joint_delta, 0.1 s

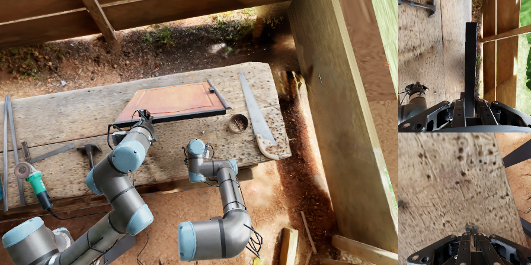R joints 83 -79 129 -143 -80 -74, 465 -235 30, 7 16 -98, -93 37 0, 8. L joints 26 -72 48 -88 -63 36, 526 -128 555, 56 -11 -82, 83 -3 56, 20. Camera 227 -255 1457, 24 -4 -97, -18 -98 0

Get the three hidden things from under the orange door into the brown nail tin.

R493463489547501492492 L500500500500500500480
